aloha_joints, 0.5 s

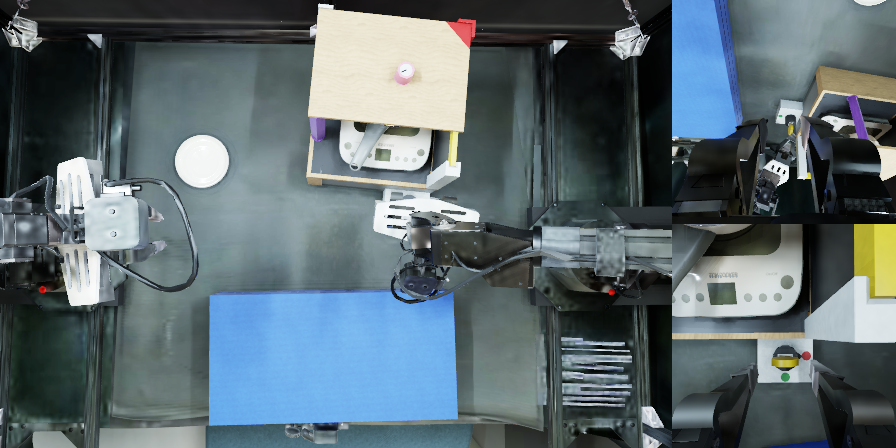R joints -4 0 26 -20 65 -78, 90 -145 119, 33 -3 -95, -10 -99 -1, 48. L joints 5 -38 27 1 71 -2, 28 216 295, 6 -50 -87, 99 12 0, 25. Camera -4 5 848, 8 -2 -100, 0 -100 2
[0.092, -0.666, 0.467, 0.018, 1.245, -0.039, 0.39, -0.062, -0.004, 0.456, -0.355, 1.140, -1.355, 0.75]

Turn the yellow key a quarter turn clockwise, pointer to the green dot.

[0.092, -0.666, 0.467, 0.018, 1.245, -0.039, 0.41, -0.061, 0.011, 0.479, -0.364, 1.101, -1.339, 0.76]
